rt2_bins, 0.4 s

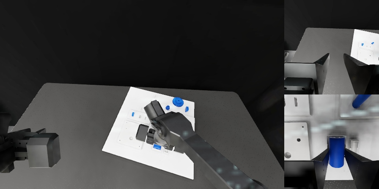R 412 -90 36, 17 -5 -98, -29 -96 0, 30. L 356 257 270, 76 2 -66, 1 -100 -1, 32. Camera 234 16 581, 62 -6 -78, -2 -100 6

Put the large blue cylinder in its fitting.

0 128 128 129 128 128 128 128 128 128 128 128 128 128 161
